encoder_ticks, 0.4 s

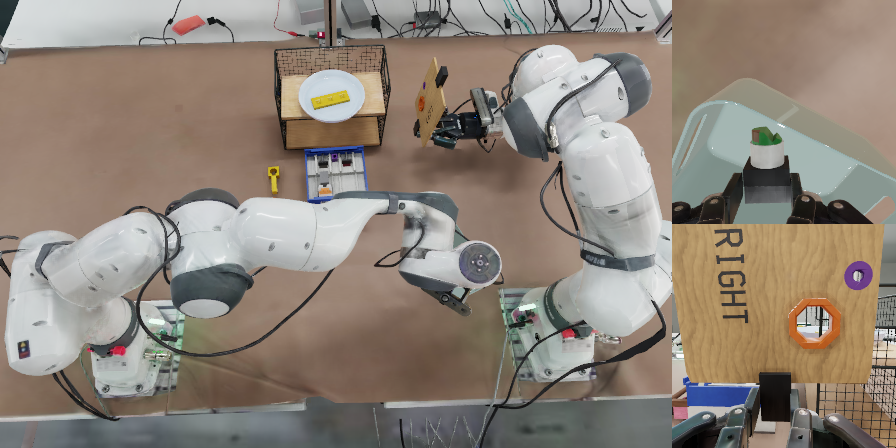R joints 39 48 -41 -120 107 65 -156, 500 -237 137, -3 100 0, 100 3 0, 27. L joints -78 58 -13 -62 31 129 115, 111 -292 82, 25 -18 -95, 60 80 0, 38. Camera -185 17 1055, 40 -1 -91, -4 -100 -1
2493,2594,1586,687,3261,2785,277,27,1163,2708,1905,1340,2401,3521,3362,38

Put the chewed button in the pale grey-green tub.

2493,2594,1586,687,3261,2785,277,0,1152,2727,1924,1343,2416,3545,3332,0
